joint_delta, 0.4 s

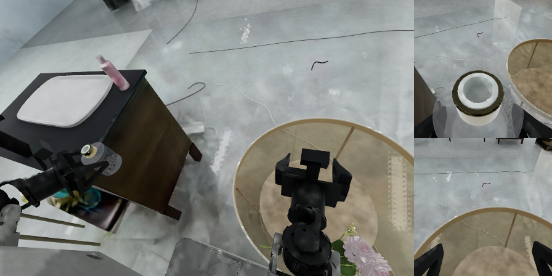R joints 31 -4 -3 126 -4 -26 0, 442 -258 269, 93 -3 -36, -2 -100 2, 89. L joints -48 4 22 -148 3 33 38, 309 244 379, 83 -37 -43, -41 -91 1, 65. Camera 220 -219 728, 43 41 -80, 30 -90 -30

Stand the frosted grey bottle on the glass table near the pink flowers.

R500500500500500500500501 L574540327588406464489459
